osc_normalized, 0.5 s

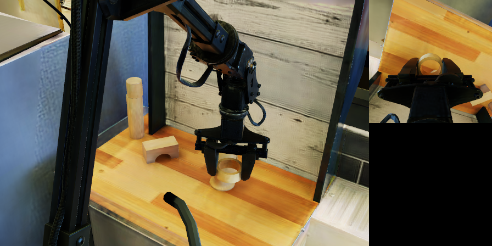R 325 40 99, -1 -1 -100, -42 91 0, 39. Camera -125 -213 507, 67 50 -55, 59 -81 0

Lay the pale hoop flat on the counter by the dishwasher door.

[-0.071, -0.201, -0.235, 0.000, -0.014, -0.030, -0.01]
